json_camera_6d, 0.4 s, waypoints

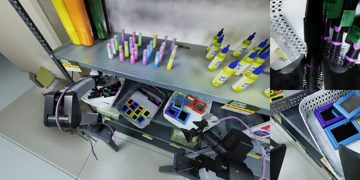R 295 197 555, -39 -46 80, 91 -32 26, 87. L -262 -46 801, 5 -1 100, 28 96 -1, 25. Camera 700, 0 -62 -79
{"right": {"position": [0.295, 0.197, 0.555], "rotation": [-0.138, -0.828, -0.544, 0.910, -0.322, 0.259], "gripper": 0.087}, "left": {"position": [-0.262, -0.046, 0.801], "rotation": [0.958, -0.280, -0.054, 0.280, 0.960, -0.009], "gripper": 0.025}}

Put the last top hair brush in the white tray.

{"right": {"position": [0.295, 0.197, 0.555], "rotation": [-0.139, -0.826, -0.546, 0.910, -0.324, 0.259], "gripper": 0.087}, "left": {"position": [-0.280, -0.002, 0.827], "rotation": [0.954, -0.297, 0.024, 0.298, 0.951, -0.078], "gripper": 0.000}}
